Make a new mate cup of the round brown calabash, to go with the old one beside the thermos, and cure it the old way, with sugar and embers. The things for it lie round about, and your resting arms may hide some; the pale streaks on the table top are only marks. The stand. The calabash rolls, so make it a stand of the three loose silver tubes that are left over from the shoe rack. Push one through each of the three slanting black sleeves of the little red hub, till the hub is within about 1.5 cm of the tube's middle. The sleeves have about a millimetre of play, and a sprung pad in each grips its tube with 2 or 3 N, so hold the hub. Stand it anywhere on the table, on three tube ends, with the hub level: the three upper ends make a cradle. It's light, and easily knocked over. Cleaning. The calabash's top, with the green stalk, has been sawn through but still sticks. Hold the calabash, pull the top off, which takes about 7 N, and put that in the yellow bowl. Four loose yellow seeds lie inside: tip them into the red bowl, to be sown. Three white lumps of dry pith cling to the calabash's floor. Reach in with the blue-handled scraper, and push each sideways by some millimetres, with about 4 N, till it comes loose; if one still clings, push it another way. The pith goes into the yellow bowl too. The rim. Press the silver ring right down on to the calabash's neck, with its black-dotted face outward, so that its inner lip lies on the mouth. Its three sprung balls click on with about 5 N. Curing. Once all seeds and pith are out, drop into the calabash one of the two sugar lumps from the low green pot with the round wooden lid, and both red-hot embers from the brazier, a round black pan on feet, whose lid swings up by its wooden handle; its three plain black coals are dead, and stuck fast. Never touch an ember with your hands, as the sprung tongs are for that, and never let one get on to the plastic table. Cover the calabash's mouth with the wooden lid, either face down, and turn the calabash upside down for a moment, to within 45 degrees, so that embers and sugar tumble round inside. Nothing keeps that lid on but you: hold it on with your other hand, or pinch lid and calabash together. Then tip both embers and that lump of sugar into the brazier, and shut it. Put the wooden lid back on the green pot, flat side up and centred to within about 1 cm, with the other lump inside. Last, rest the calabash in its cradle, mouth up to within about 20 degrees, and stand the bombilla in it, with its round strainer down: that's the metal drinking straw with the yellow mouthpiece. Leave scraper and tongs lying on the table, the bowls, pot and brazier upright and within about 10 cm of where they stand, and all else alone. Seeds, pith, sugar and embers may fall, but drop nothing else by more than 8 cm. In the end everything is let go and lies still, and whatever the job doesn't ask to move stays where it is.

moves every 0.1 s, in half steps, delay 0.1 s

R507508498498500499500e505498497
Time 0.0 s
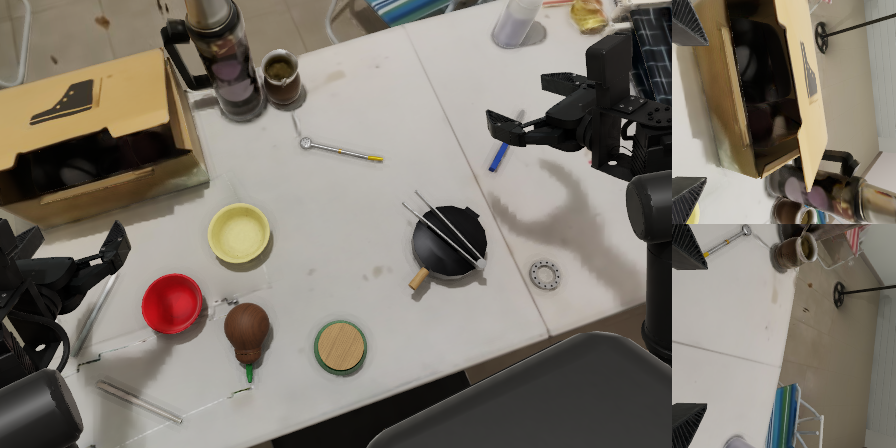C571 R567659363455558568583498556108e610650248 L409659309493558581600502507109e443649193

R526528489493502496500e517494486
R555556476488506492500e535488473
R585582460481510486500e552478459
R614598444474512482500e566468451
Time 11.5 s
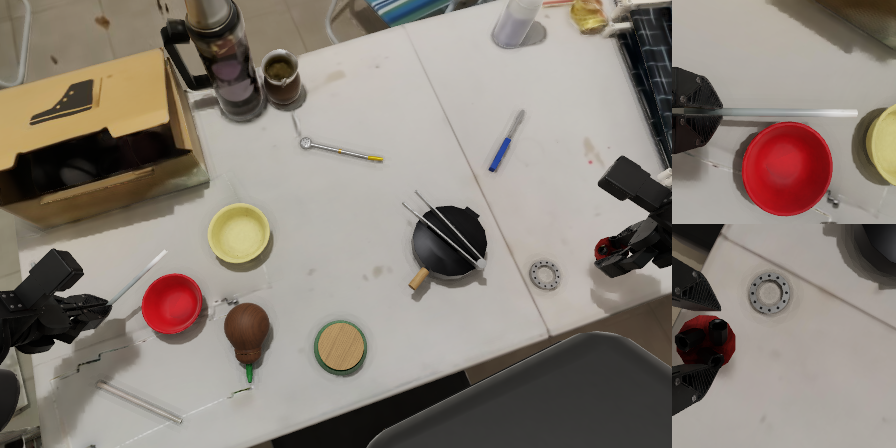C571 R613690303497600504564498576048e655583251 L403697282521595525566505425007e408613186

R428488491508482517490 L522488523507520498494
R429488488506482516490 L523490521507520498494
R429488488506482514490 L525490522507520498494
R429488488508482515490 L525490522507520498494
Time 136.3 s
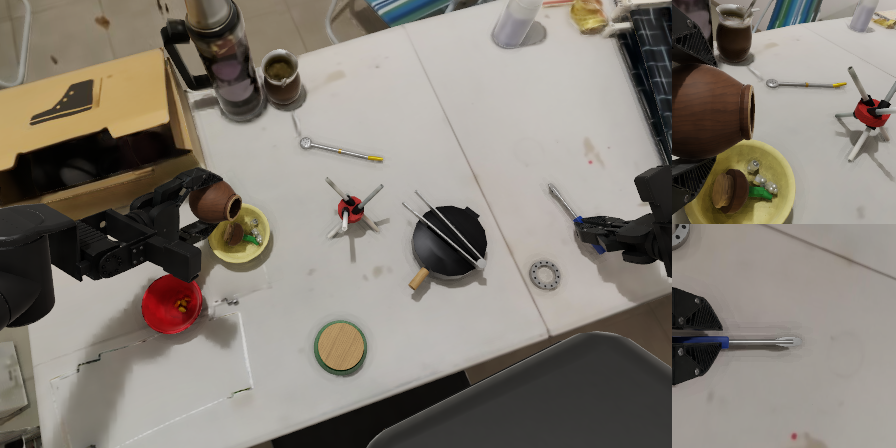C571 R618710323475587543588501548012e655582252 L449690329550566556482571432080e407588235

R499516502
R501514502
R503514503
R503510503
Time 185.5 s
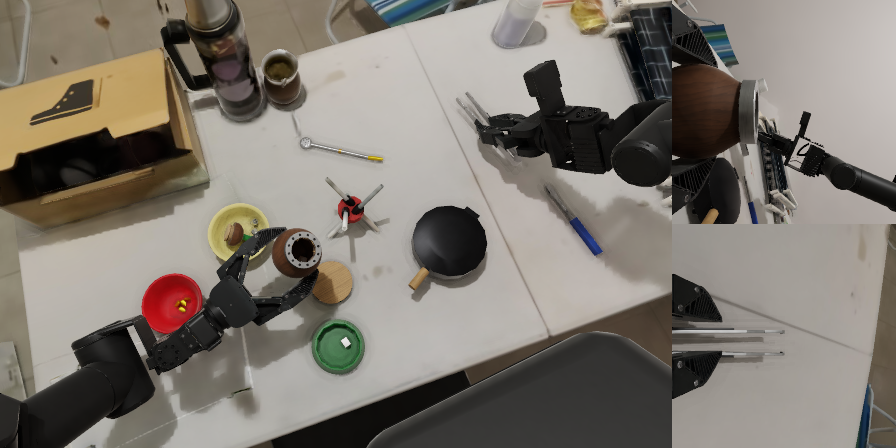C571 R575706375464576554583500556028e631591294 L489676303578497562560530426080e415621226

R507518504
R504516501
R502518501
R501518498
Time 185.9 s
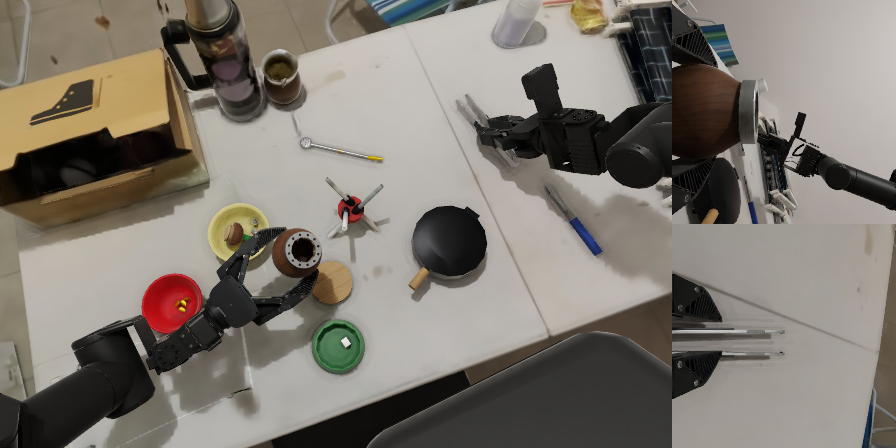C571 R576709376464577554583500556028e629593295 L489676303578497562560530426080e415621226

R502518499
R502516499
R502512499
R502506499
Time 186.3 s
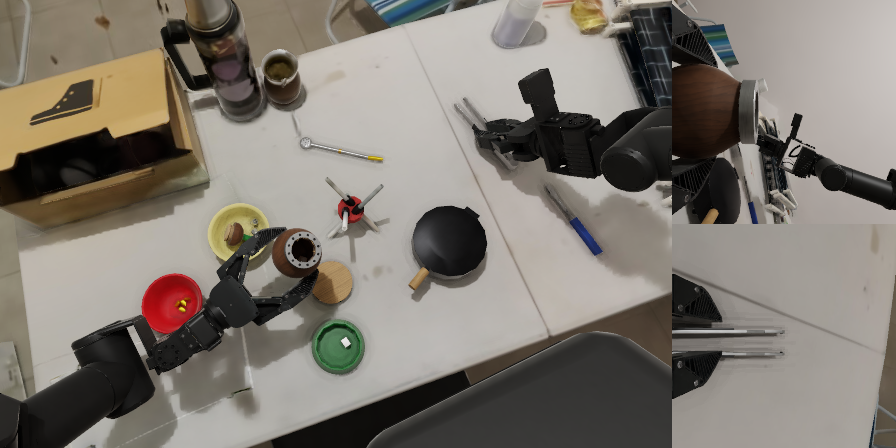C571 R576712376464577553583500556028e628595296 L489676303578497562560530426080e415621226

hold
hold
hold
R502502501500502500523
R502502501500502500523
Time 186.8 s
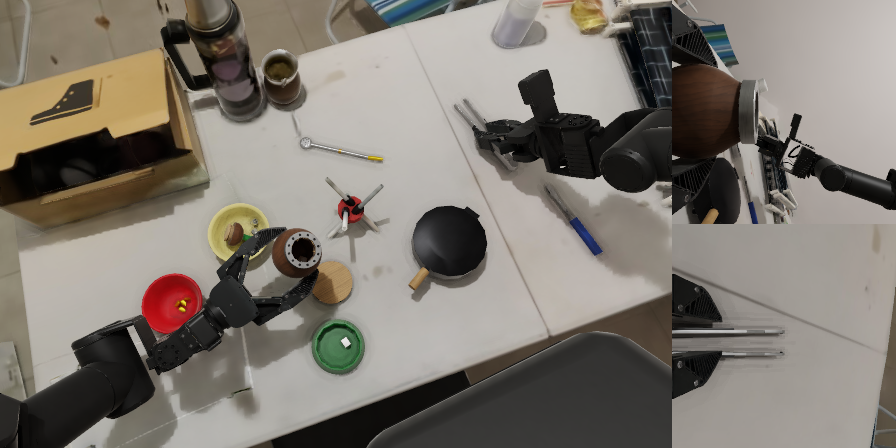C571 R576712376465577554583500555033e628595296 L489676303578497562560530426080e415621226

R500500500500500500517
R500500500498500499506
hold
hold
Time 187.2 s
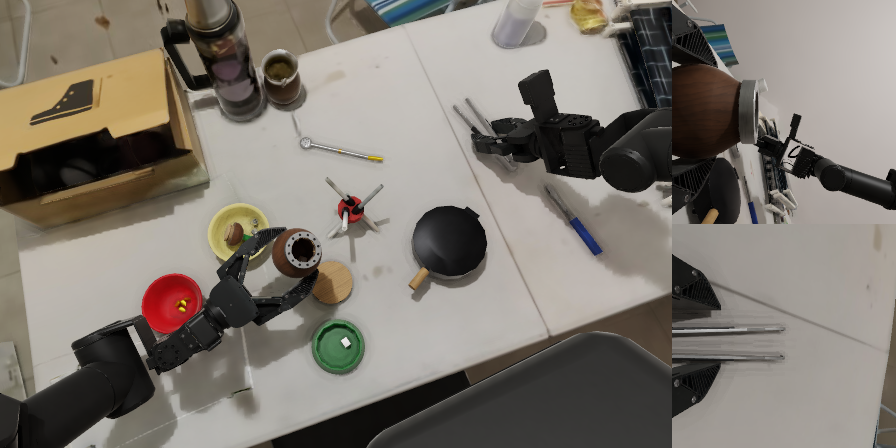C571 R576712375465577553584500555050e628595296 L489676303578497562560530426080e415621226

hold
hold
R501470482501494496500
R502438465502490494500
R493436452505484491500
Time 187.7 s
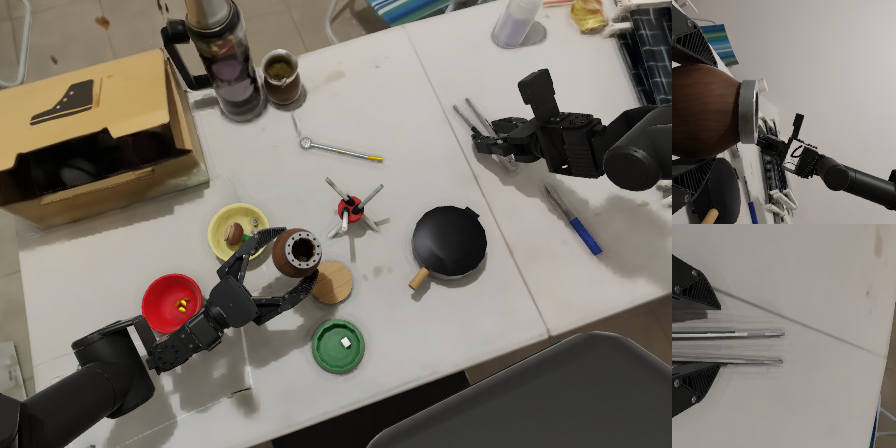C571 R576707372465578552581498558050e631592294 L489676303578497562560530426080e415621226

R482452449506478485500
R470468437506472481500
R468472439506470481500
R465476436506468481500
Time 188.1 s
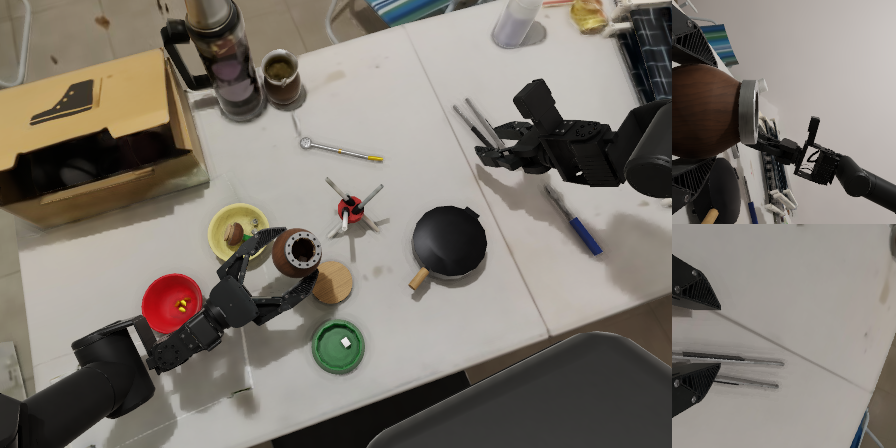C571 R573700362466580550570486570050e637586289 L489676303578497562560530426080e415621226

R466476438506470479500
R465478436506470479500
R465476436506468481500
R467480434504468478500
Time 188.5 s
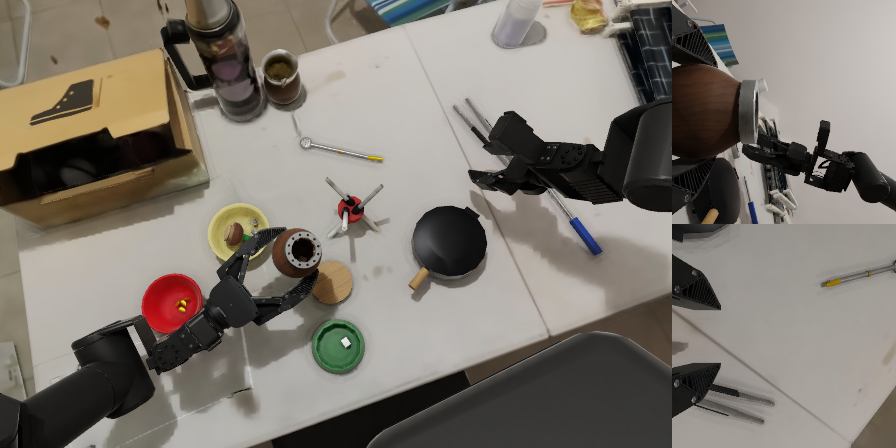C571 R566695348469584545546472584050e639583287 L489676303578497562560530426080e415621226

R465482436506468479500
R461488434506468479500
R463494433506468479500
R463496433506466479500
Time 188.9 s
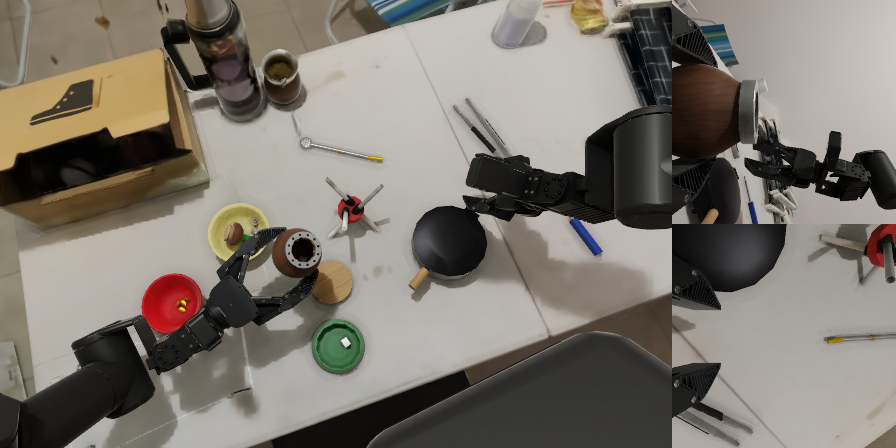C571 R559693335473586543521462590050e636581290 L489676303578497562560530426080e415621226

R466498432504468478500
R466500432504468478500
R464500431504466478500
R464500429504466478500
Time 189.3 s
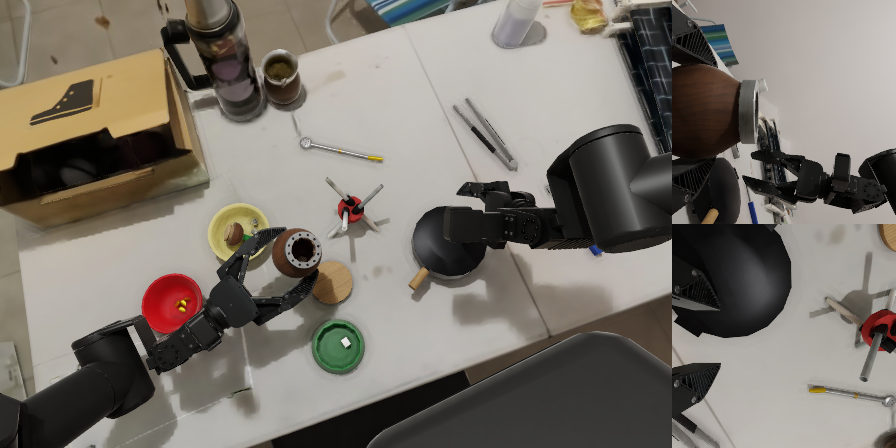C571 R554692324477588541497457590050e628579297 L489676303578497562560530426080e415621226

R464500431504466478500
R464502431504466478500
R464502431504466478500
R462502429504466478500
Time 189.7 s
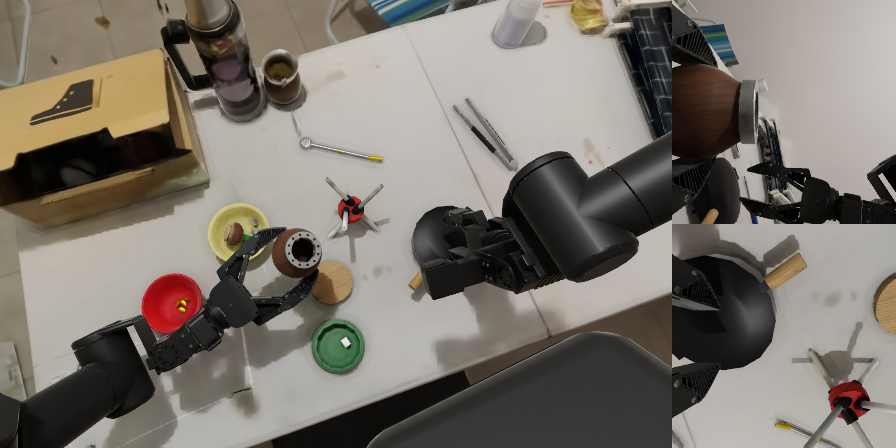C571 R547692310484590540467457584050e608580308 L489676303578497562560530426080e415621226

R462500431504466478500
R465502436504470480500
R469502449504474485500
R477504458503478488500
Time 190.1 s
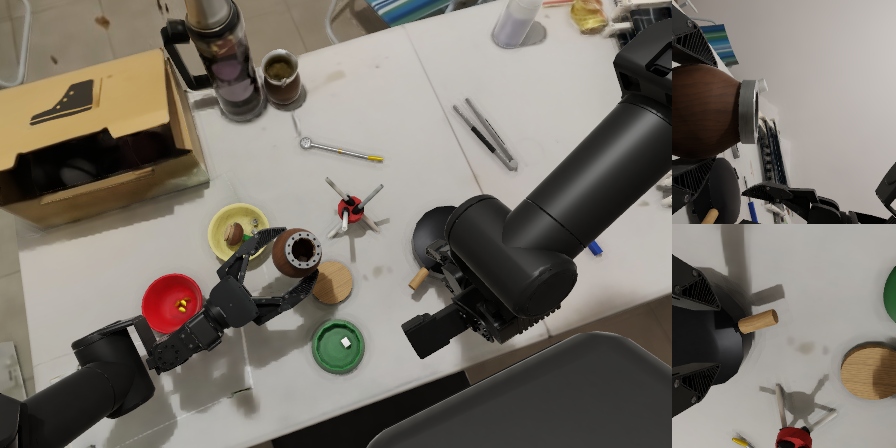C571 R542692299488591541446460574050e589582314 L489676303578497562560530426080e415621226

R488502476502488494500
R491502481500490494500e451492498
R491502481502490492500e444492498
R489500482504490493500
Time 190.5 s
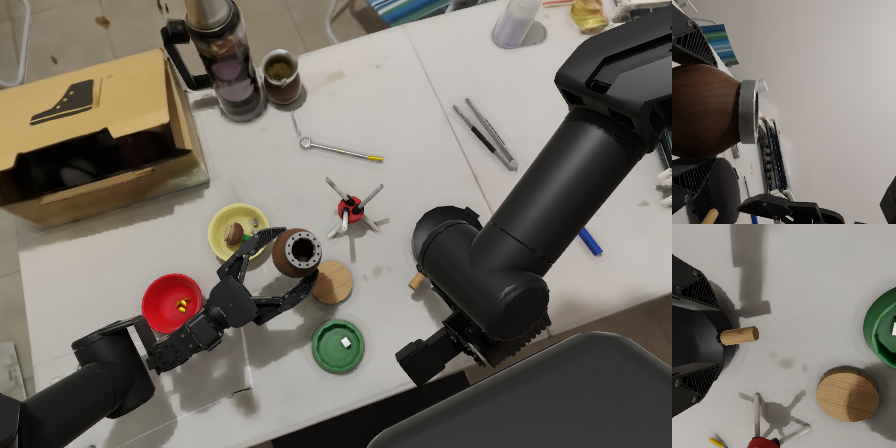C571 R539692293489591540437462568050e577583314 L489676303578497562560530426080e415621226

R492502485502492494500
R494502486500492494500
R496502486502494494500
R492500485501494496500
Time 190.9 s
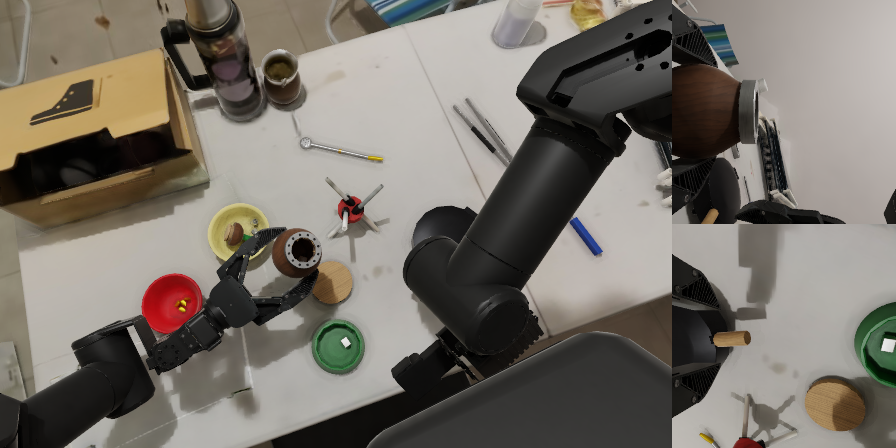C571 R537692291491590542431464563050e568583313 L489676303578497562560530426080e415621226

R494502484499494496500
R498502491
R499502498e502510501
Re506510502
